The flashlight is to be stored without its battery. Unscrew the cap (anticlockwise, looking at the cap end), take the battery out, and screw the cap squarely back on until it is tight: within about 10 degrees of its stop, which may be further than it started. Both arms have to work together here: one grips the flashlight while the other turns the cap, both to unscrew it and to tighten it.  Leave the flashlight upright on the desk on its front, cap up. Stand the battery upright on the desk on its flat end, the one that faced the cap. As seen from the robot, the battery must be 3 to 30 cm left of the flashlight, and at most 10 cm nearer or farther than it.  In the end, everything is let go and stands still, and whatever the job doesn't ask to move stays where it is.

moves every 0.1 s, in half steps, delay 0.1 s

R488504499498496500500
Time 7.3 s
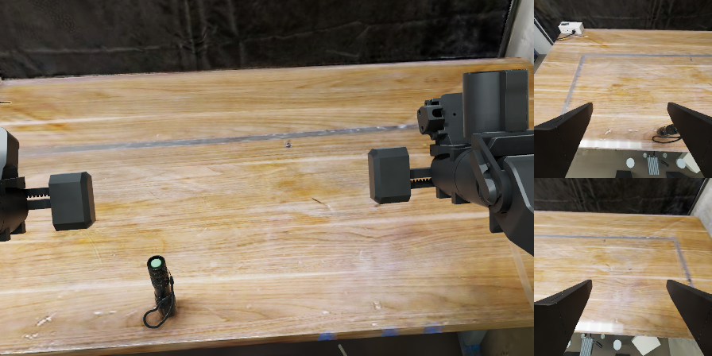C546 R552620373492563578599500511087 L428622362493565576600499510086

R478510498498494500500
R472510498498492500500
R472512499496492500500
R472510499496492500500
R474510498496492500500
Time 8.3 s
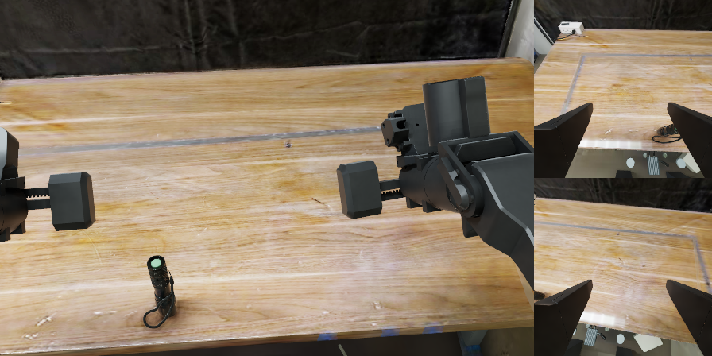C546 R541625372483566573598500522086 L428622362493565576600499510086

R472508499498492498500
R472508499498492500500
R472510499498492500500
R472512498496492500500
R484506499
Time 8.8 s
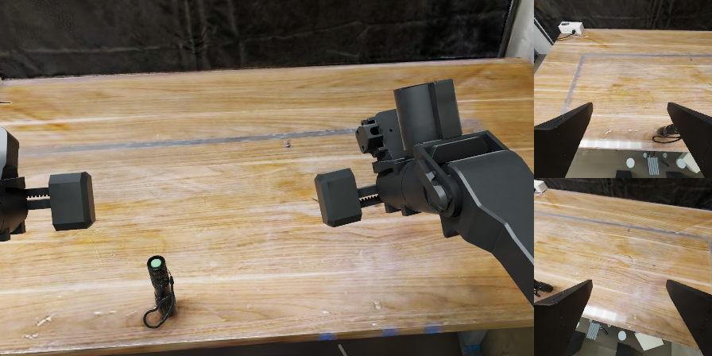C546 R533627372478569569595500530086 L428622362493565576600499510086

R484506499498496500500
R480508500498494500500
R472510498496492498500
R472510498496492498500
R472508499498492500500
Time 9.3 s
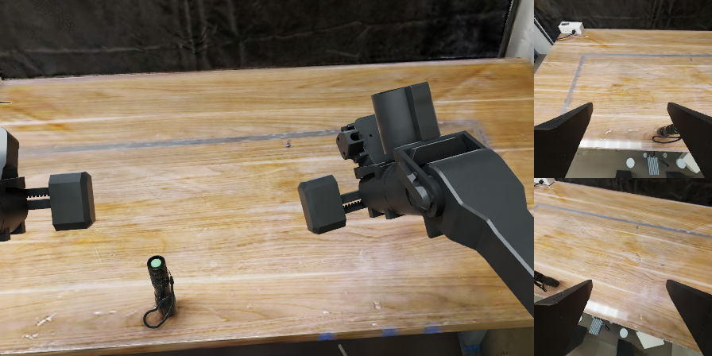C546 R528630371475571566594500535086 L428622362493565576600499510086

R474510500498492500500
R472510499498492500500
R482506500
R482504498498496500500
R480506500498496498500
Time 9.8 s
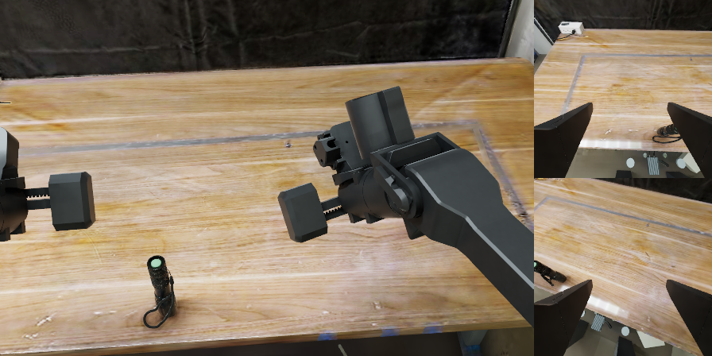C546 R522632371472572563591500541086 L428622362493565576600499510086

R474510500498494498500
R472510499496492500500
R472508499498492500500
R472508499498494498500
R472510498496494498500
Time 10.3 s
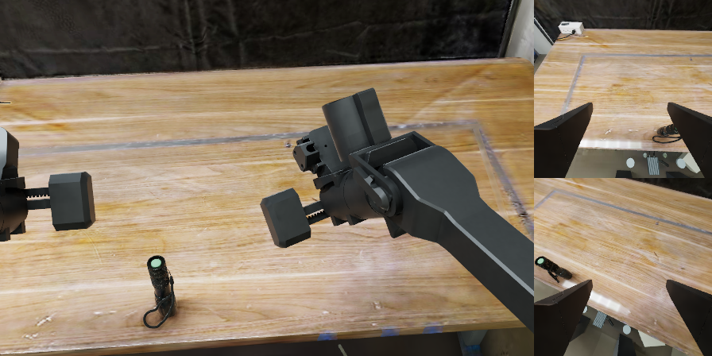C546 R515635370469574559589500546086 L428622362493565576600499510086

R484504499
R484506501498496500500
R478508500498494500500
R472510499498492500500
R472510498498494500500
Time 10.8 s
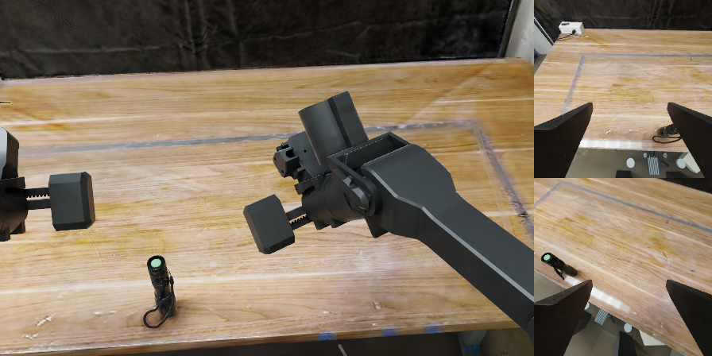C546 R510637370467576556587500550086 L428622362493565576600499510086

R472510499498494498500
R472508499498494498500
R472508499498494498500
R472510499498494498500
R472510499498494498500
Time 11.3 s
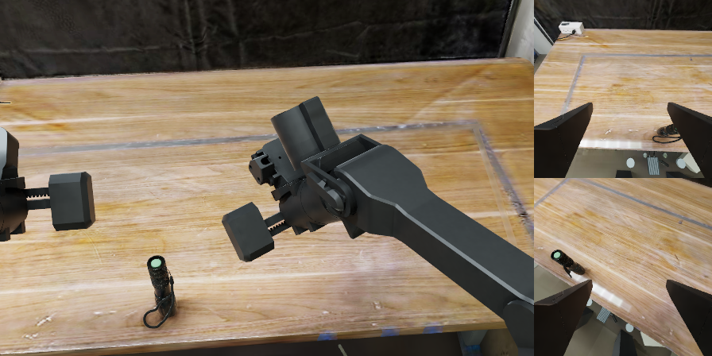C546 R502640369465578552583500555086 L428622362493565576600499510086

R472508499496494500500
R474510500496494498500
R472508499498494498500
R472510499498494498500
R472508498498494500500
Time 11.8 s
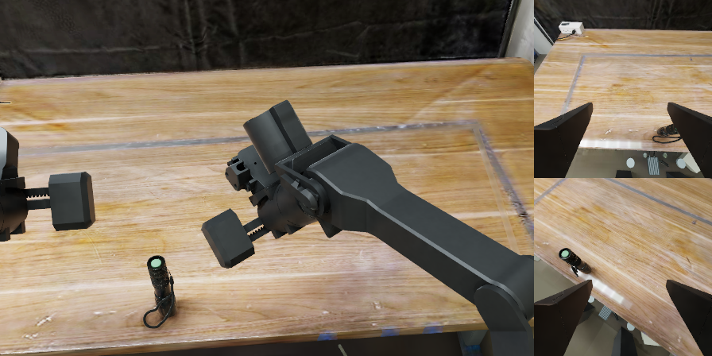C546 R495643369464580548580500560086 L428622362493565576600499510086

R472510499498494498500
R472510499496494498500
R472508499
R474510500498496500500
R472510499498494498500
